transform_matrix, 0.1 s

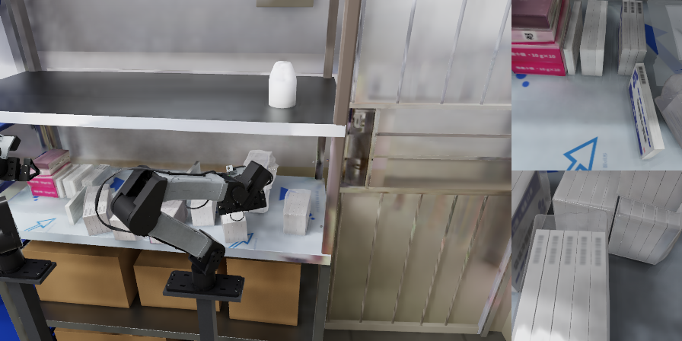R 242 -344 138, 81 18 -55, 29 -95 10, 96. L 189 325 230, 83 1 -55, 2 -100 2, 98. Camera -750 -506 783, 88 10 -47, 11 -99 0
right matrix: 0.509 0.285 0.812 0.242 0.240 -0.953 0.184 -0.344 0.827 0.102 -0.553 0.138; gripper: 0.096
left matrix: 0.554 0.025 0.832 0.189 0.028 -1.000 0.011 0.325 0.832 0.017 -0.554 0.230; gripper: 0.098

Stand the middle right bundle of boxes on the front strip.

right matrix: 0.582 0.054 0.811 0.302 0.029 -0.999 0.046 -0.358 0.812 -0.003 -0.583 0.131
left matrix: 0.553 0.025 0.833 0.189 0.028 -1.000 0.011 0.325 0.833 0.017 -0.553 0.230
